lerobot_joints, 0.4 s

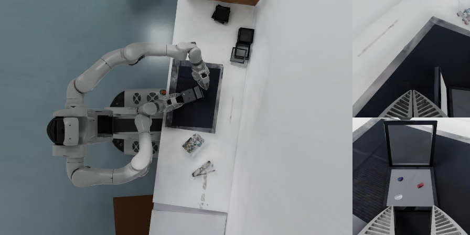R joints 3 0 -125 -97 132 15 -58, 528 177 24, 62 22 -75, 34 -94 0, 53. L joints 15 46 75 -48 -34 15 -63, 687 251 81, 29 -55 -78, -89 -46 -1, 0. Camera 495 112 2003, 0 -3 -100, 100 1 0
{"right_j1.pos": 3.0, "right_j2.pos": -0.4, "right_j3.pos": -124.7, "right_j4.pos": -97.3, "right_j5.pos": 131.6, "right_j6.pos": 15.1, "right_j7.pos": -57.9, "right_grip.pos": 44, "left_j1.pos": 15.4, "left_j2.pos": 45.9, "left_j3.pos": 75.2, "left_j4.pos": -47.6, "left_j5.pos": -33.9, "left_j6.pos": 14.8, "left_j7.pos": -63.4, "left_grip.pos": 0}

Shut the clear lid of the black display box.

{"right_j1.pos": 3.0, "right_j2.pos": -0.5, "right_j3.pos": -124.6, "right_j4.pos": -97.3, "right_j5.pos": 131.7, "right_j6.pos": 14.9, "right_j7.pos": -57.8, "right_grip.pos": 46, "left_j1.pos": 17.7, "left_j2.pos": 54.9, "left_j3.pos": 74.3, "left_j4.pos": -65.8, "left_j5.pos": -36.8, "left_j6.pos": 22.2, "left_j7.pos": -57.7, "left_grip.pos": 0}
